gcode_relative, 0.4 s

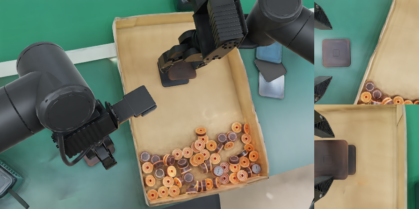R 426 -4 61, -1 11 -99, 15 -98 -11, 74. L 245 199 72, 3 -10 -99, -87 -50 2, 88. Camera 146 216 859, 22 -19 -96, -5 -98 18

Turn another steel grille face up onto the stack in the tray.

T1 G91 G1 X0.0 Y0.6 Z-10.6 A-5.2 B-0.7 C0.7 S62.4
T2 G91 G1 X-2.0 Y3.2 Z-16.6 A4.2 B1.9 C1.2 S87.7
